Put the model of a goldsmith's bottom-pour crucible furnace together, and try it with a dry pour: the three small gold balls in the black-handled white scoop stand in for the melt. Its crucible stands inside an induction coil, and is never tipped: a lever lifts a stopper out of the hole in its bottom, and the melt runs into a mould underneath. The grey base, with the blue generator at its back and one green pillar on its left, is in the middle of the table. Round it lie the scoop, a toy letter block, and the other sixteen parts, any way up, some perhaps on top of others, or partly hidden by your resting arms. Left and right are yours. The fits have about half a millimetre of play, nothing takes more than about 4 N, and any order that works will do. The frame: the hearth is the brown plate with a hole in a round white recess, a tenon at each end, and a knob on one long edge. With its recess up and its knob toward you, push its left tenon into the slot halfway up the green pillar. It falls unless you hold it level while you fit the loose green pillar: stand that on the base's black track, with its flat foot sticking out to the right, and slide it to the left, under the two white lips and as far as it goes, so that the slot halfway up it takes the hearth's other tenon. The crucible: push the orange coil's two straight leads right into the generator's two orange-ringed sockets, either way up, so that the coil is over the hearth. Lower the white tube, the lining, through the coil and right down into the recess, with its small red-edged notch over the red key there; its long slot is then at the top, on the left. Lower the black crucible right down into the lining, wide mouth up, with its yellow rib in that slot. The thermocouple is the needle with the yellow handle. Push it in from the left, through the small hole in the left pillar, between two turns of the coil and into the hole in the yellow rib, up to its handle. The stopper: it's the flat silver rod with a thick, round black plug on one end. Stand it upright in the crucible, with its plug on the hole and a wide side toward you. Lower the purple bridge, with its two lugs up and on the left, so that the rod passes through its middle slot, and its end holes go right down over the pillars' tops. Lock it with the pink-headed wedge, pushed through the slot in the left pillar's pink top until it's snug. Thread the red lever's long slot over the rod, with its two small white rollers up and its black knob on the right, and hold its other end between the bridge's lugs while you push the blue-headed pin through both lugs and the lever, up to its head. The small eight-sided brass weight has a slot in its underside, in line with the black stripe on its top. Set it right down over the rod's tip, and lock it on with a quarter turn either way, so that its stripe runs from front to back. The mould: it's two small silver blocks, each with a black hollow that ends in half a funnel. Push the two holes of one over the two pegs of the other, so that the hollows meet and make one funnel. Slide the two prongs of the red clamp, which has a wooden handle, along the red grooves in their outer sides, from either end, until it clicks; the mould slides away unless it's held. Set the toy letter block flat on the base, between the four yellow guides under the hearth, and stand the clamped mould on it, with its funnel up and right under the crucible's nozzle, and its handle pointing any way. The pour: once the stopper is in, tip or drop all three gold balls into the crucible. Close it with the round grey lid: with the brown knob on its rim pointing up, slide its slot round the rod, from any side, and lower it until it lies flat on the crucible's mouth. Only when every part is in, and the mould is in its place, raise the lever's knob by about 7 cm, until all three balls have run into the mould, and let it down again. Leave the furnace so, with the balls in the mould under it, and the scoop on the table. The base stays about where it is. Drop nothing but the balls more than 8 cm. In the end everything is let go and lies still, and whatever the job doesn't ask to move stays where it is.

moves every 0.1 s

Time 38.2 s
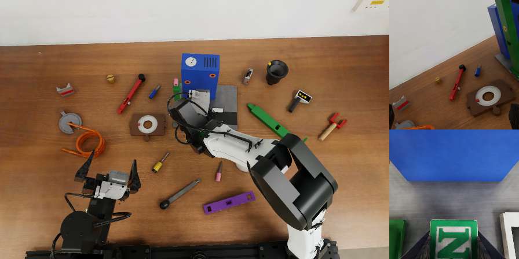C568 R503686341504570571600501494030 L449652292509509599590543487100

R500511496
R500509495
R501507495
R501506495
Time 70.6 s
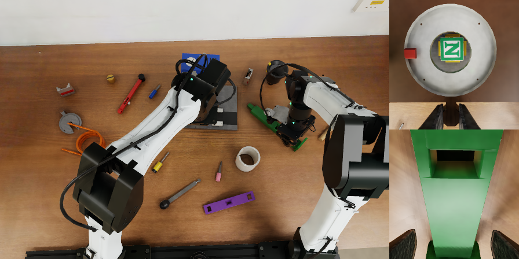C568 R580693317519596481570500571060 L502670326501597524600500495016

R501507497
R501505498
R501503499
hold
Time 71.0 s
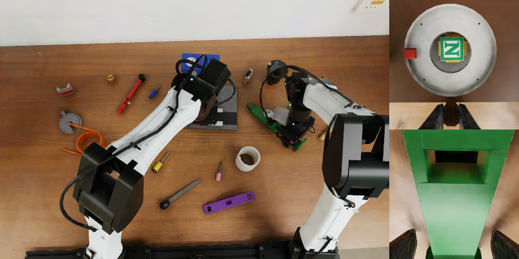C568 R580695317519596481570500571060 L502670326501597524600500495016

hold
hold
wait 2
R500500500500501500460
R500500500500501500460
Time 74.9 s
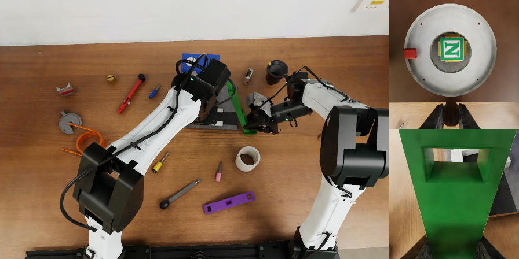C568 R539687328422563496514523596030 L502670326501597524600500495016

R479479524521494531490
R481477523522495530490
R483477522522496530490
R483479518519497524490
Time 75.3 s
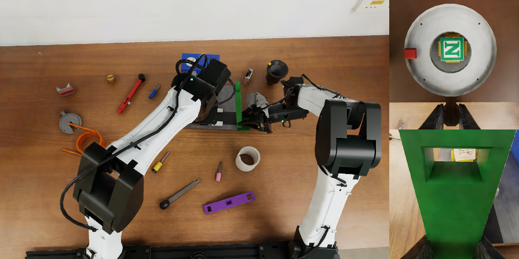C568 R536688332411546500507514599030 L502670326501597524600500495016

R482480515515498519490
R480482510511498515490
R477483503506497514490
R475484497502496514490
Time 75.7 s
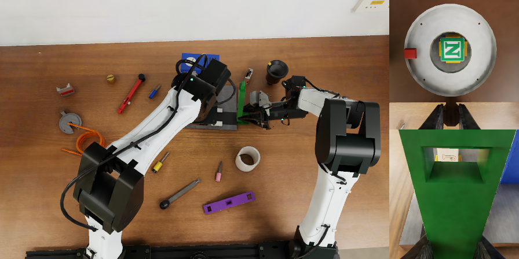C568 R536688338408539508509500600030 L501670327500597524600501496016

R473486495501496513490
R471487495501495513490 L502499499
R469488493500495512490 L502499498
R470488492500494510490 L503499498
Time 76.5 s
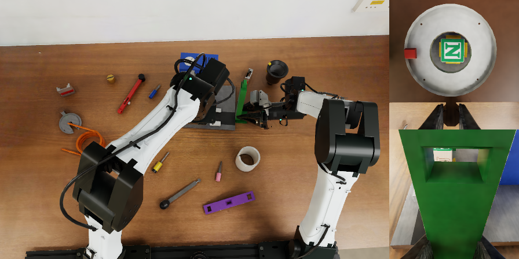C568 R536688339407535511511500599030 L501670327499597525600502496016

R472488490500493508490 L504499497
R472488490500493508490 L504499497
R472488490500493508490 L504499498
R472488490500493508490 L503500498
R472488490500493508490 L502499498
R472488490500493508490 L502500498
R472488490501493508490 L502500499
R472488490501492508490 L501499499
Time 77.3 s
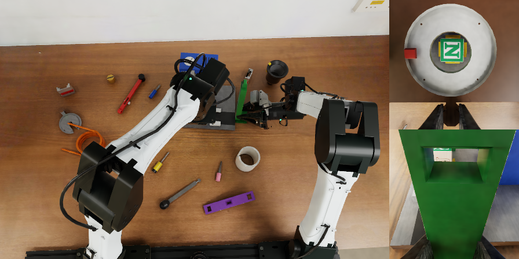C568 R535688339407534511512500599030 L501670327499597525600501496016

R472488489500492508490
R472488490501492508490
R500500500500500500490
hold
R498500499
R497500498
R499498498
R501497498
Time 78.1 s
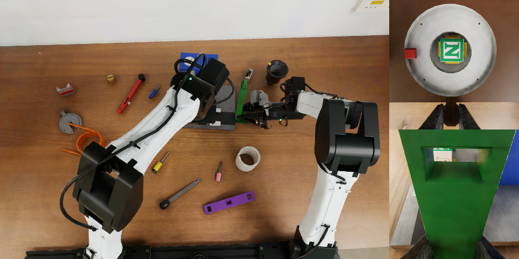C568 R535688339407534511511501599030 L501670327500597525600501496016

R502493498
R504490499502499502490
R503486501504497503490
R502482502506496505490
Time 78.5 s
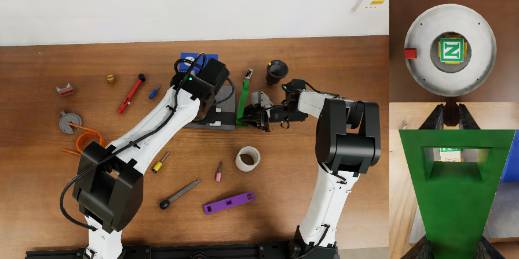C568 R536688336406534507510508599030 L501670327500597525600501496016

R496480505509496506490
R491479506511496507490
R486479505510497507490
R481479505509498507490
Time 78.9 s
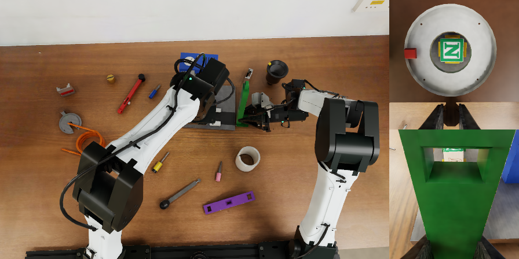C568 R536688336406534506508505600030 L501670327500597524600501496016

R478481502506498507490
R476480496500498507490
R477481495500497505490
R475482495500496505490
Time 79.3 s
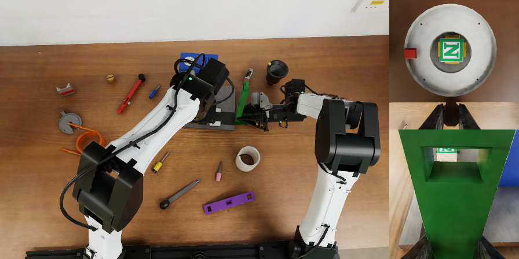C568 R535688337406532510511501599030 L501670327500597524600501496016

R472483495501496505490
R470484495501495504490
R469485492500494504490
R468485492501493504490
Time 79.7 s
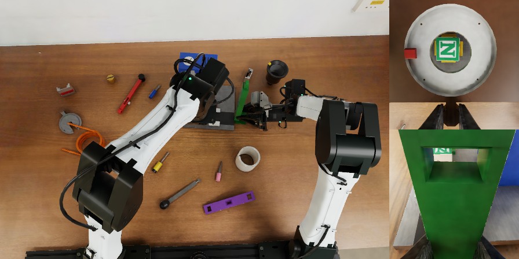C568 R535688339406531513514501599030 L501670327501597524600500496016

R467486491501493503490
R468486490501493503490
R469486489500493503490
R471486489500493503490
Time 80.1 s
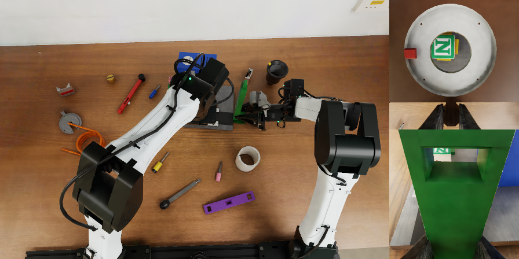C568 R534688339406530513514501599030 L501670327502597523600499496016

R471486489501492503490
R471486489501492503490
R471486489501492503490
R471486489501492503490
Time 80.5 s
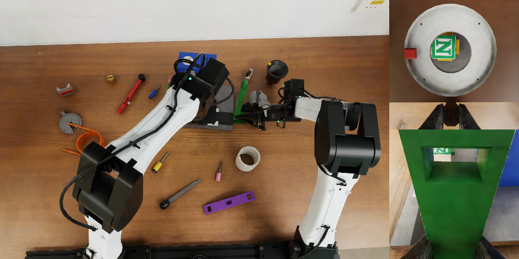C568 R534688339406530513514501599030 L501670327501597523600500496016

R471486489501492503490
R472486490501492503490
R472486490501492503490
R471486490502492503490
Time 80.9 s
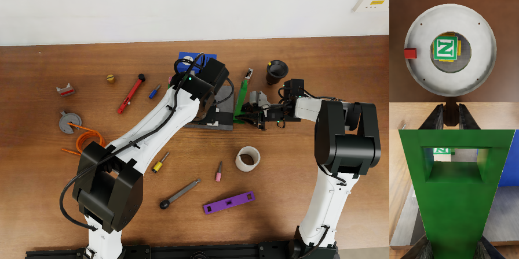C568 R534688339406530513514501599030 L501670327500597524600501496016

R471486490502492503490
R471486490502492503490
R500500500500500500490
hold
R498499499
R497499499
R499498499
R500497499
R502495499
R504492498
R505489500503499500490
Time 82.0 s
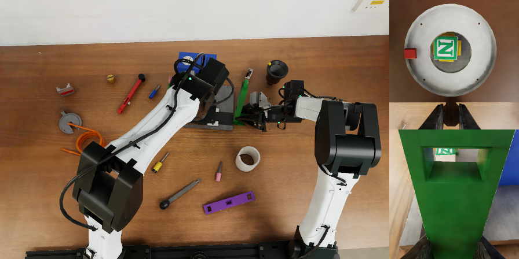C568 R534688337405530512514505599030 L501670327500597524600501496016

R505486502505499500490
R503482503506498500490
R502478504507497501490
R501474506509497502490
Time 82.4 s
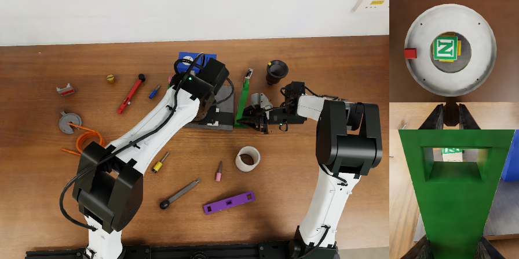C568 R535688335405531509512509599030 L501670327500597524600501496016

R501471508512496503490
R500470509512497504490
R500471510513497504490
R500474510511498504490
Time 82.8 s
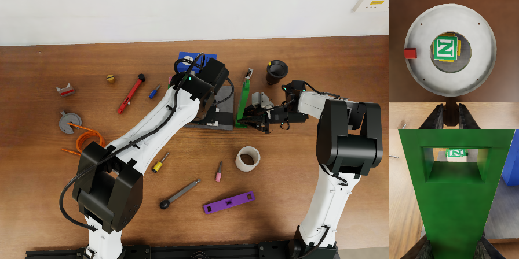C568 R535686334405532507510508599030 L501670327500597524600501496016

R500475511511499504490
R500477511510499504490
R500477509509499504490
R500477510509499504490
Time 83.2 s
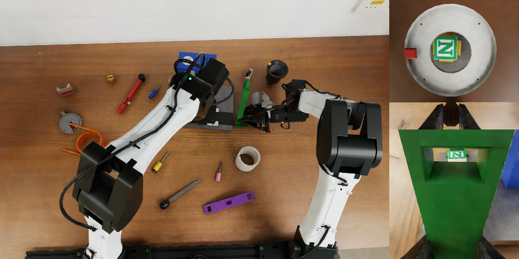C568 R535685335405532507509506599030 L501670327500597524600501496016

R500478510509500504490
R499480508508500504490
R499483504505500504490
R499485503504500503490
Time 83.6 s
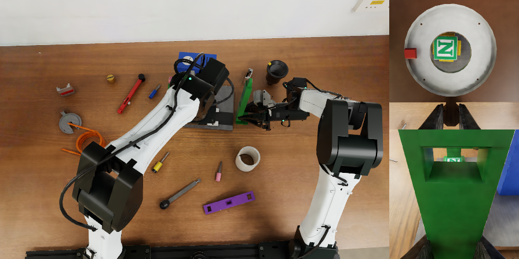C568 R535683336405529508509503600030 L501670327500597524600501496016

R499487503504500502490
R500490503503500501490
R500494502
hold
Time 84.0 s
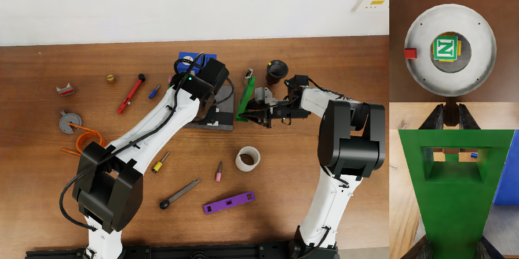C568 R535680337404527509509500600030 L501670327500597524600501496016

hold
hold
R497502499 L500500500500501500490
R495502499499499499490 L500500501500503500490
R491504497 L499500501500503500490
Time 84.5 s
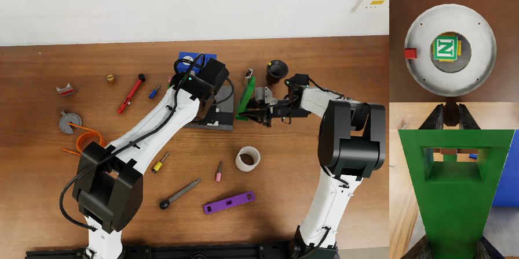C568 R535680338404527510509497600030 L501670327500597524600501496016

R487505495497500498490 L499499501500504500490
R485506494496500498490 L499499502500504500490
R481508488491500498490 L499499502500503500490
R480513487489499498490
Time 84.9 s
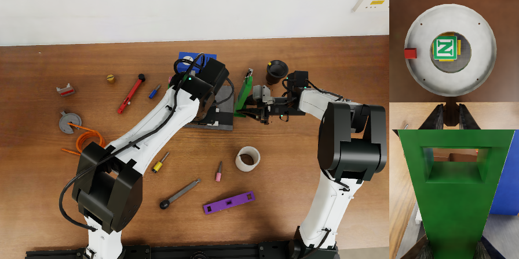C568 R533678340404527512510491599030 L501670327500597524600501494016

R481515487489500498490
R486515488490500498490 L499500502
R487515488490500498490
R488515489491500498490
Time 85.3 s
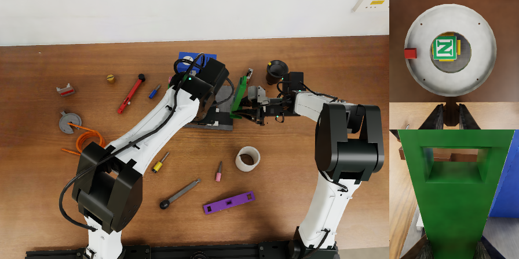C568 R530679339404527511510494599030 L501670327500597524600502492016

R488514489492500498490
R488516488492500498490
R488517489493500498490
R490515489492500498490
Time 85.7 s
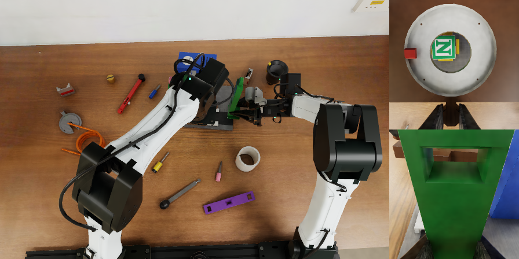C568 R528681339404527511510494599030 L501670327501597524600501491016

R490515489492500498490
R491515489493500498490
R491515489493499498490
R492514488493499498490
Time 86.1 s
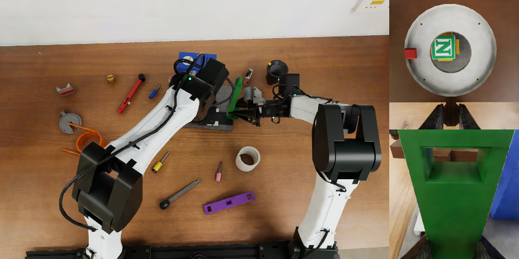C568 R528681339404527511510495599030 L501670327501597524600501491016

R493514489493499497490
R493514490494499497490
R493513491495499498490
R494512492496500498490
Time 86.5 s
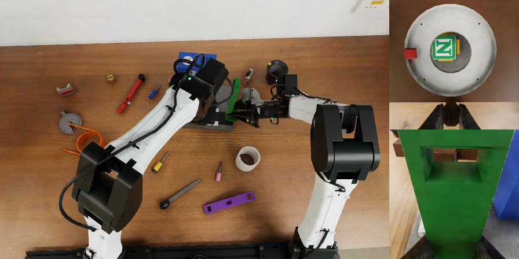C568 R526682338405528510509498600030 L501670327501597524600501492016

R497510493496500499490
R500507496496501499490
R500503499
R500503499
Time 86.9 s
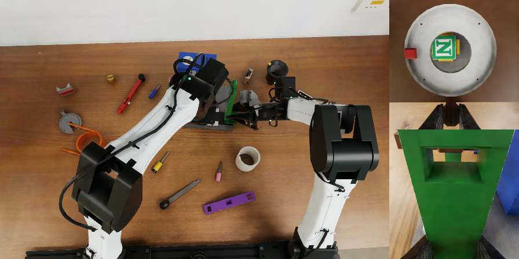C568 R526684337405530509510500600030 L501670327501597524600501492016

R500502499
hold
hold
hold
L499500501
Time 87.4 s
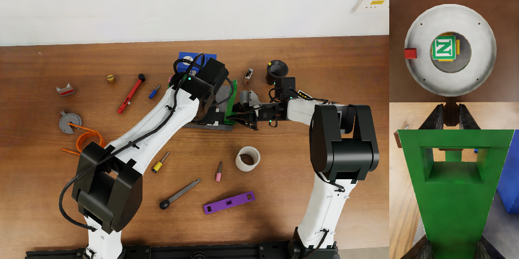C568 R526684336405530509510501599030 L501670327501597524600501492016

L497499501
L494500501
L492500501
L493500500
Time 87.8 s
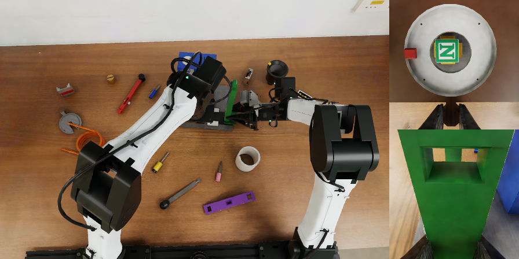C568 R526684336405530509510501599030 L500670328502597524600500493016

L493500498
L491500498
L491500498
L491500498
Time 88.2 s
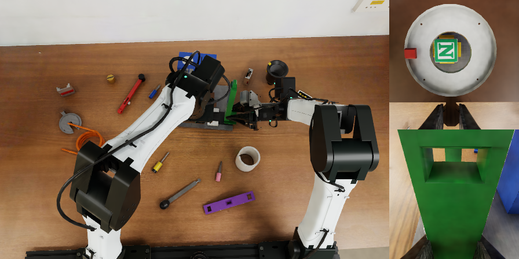C568 R526684336405530509510501599030 L500670328503597523600499492016

L491501498
L491501498
L492501499
L494501500
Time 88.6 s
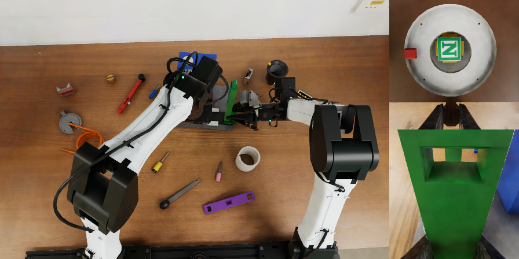C568 R526684336405530509510501599030 L499670327503597523600499491016

L496501500
L497501500
L497501500
L497501501
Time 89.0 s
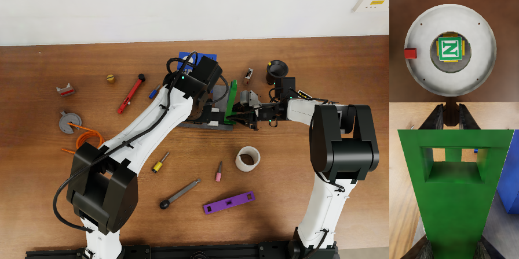C568 R526684336405530509510501599030 L498670327502597524600500491016

L498501501
hold
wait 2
R499501500
R499502500
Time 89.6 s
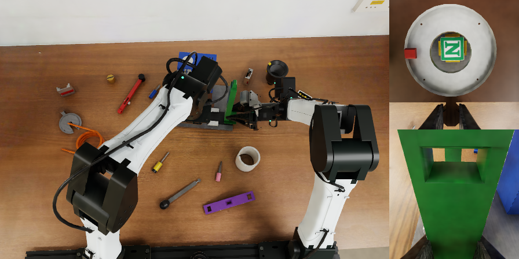C568 R526684336405530509510500599030 L498670327502597524600500491016

R497503499500499501490
R496505499
R495506499
R494506498
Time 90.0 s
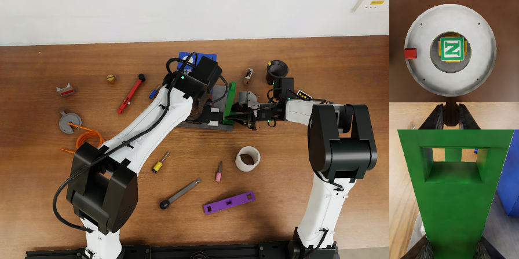C568 R525685337405529509509498600030 L498670327502597524600500491016

R493505499
R493505499497499501490
R494505499496500501490
R496504500
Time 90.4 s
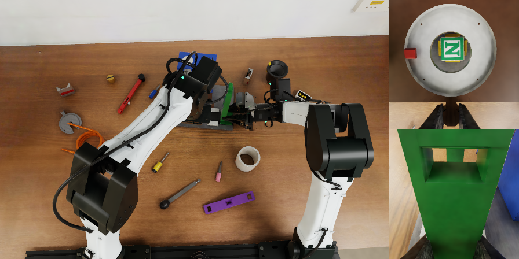C568 R523686337405529509508498600030 L498670327502597524600500491016

R498503500
R499503499497500500490
R500503499
R500503499
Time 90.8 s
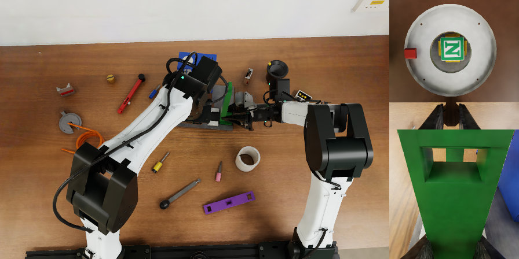C568 R522686337404528508509499600030 L498670327502597524600500491016

R500503500
R500503500
R500502501
R500502501
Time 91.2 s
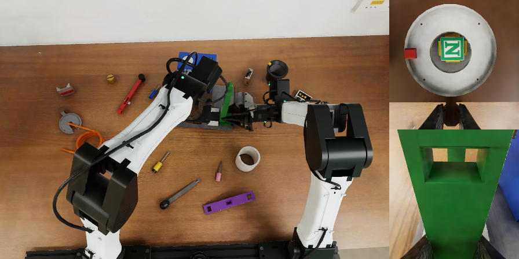C568 R522686336404528508508501600030 L498670327502597524600500491016

R500502502
R500502502
R500502502
R500502502
R500502502
R499502502
R498502501
R499503501
R499503501
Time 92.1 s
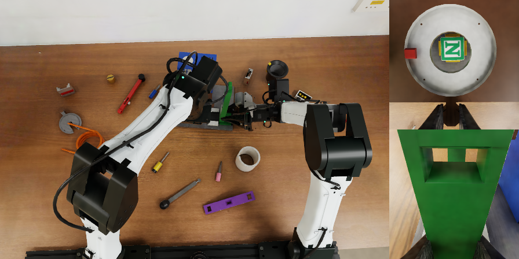C568 R522686336404527507508500600030 L498670327502597524600501491016

R500503501
R500503501
R500503501
R500503501
R500502500
R500503500
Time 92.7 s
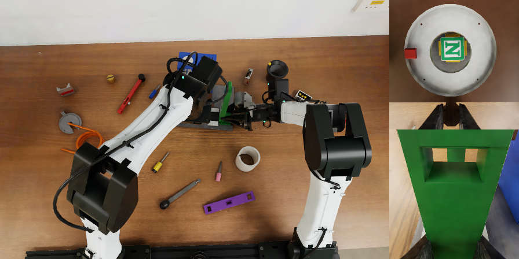C568 R521686336404527507508500600030 L498670327502597524600501491016

R501503500
R501502500
R501502500
R501502500
R501502499
R499502500
R496502501
R494502501
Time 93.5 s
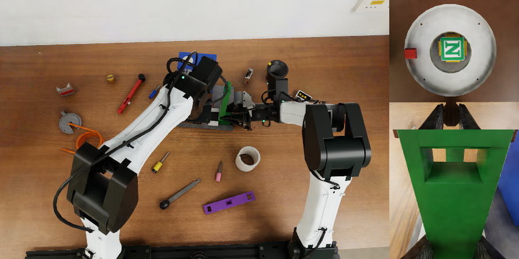C568 R521686337404528508508499600030 L498670327502597524600501491016

R493503499
R495503498
R496503498
R497502498
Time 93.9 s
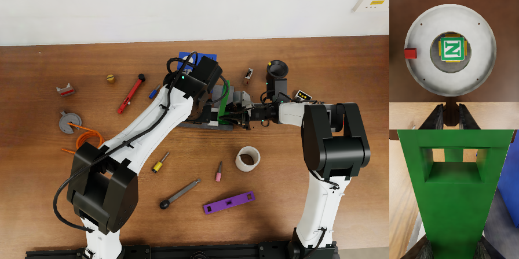C568 R520686337404527508508501600030 L498670327502597524600501491016

R497502498
R497502498
R497502498
R497502498
R497502498
R497502498
R497502498
R497502498
R497502498
R497502498
R495502498
R494502498
R490502498
R487502499
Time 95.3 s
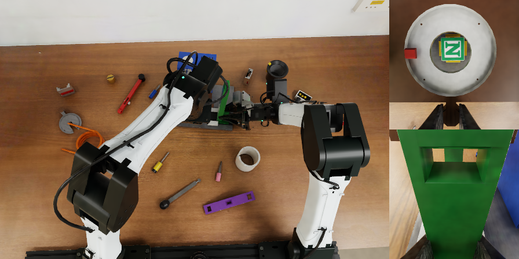C568 R520686337404527508509501600030 L498670328501597524600501492016

R484502499
R482502499 L500500498
R486502499 L501499498
R492502499 L501499498
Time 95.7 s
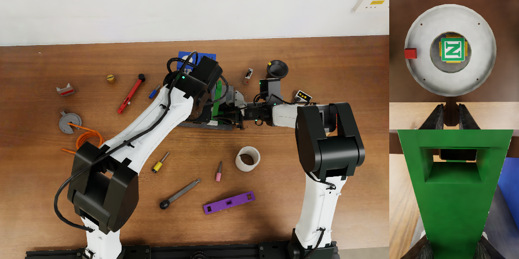C568 R515686338404528507508500600030 L498670328500597524600502492016

R493502499 L501499498
R494502499 L501499498
R493502499 L501499498
R492502499 L501500498
